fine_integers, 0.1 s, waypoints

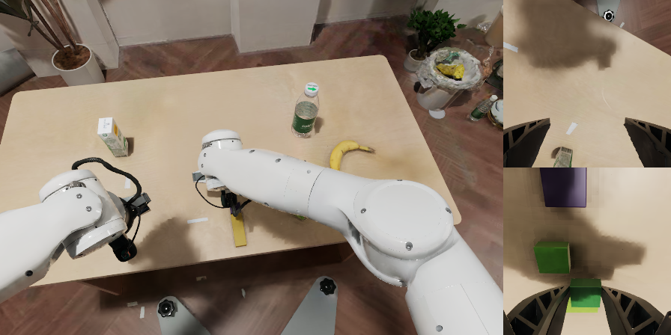R 559 35 30, 34 2 -94, -6 100 0, 26. L 428 255 132, 30 17 -94, -48 88 0, 70. Camera 175 13 772, 47 -6 -88, -11 -99 1
55874,3546,3008,-824,27896,197,2620,42807,25512,13211,-6885,27137,1265,6980

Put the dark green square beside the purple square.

55874,3546,2208,-818,27914,199,1586,42793,25509,13253,-6715,27182,1225,6982
